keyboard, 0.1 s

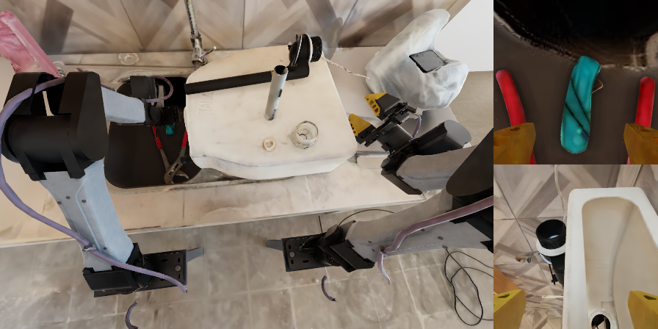R 329 418 323, -57 4 82, 0 100 -4, 70. L -269 637 425, -7 84 54, 99 -1 14, 62. Camera 555, 5 93 35, 100 -6 0

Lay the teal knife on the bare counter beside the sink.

L> f1
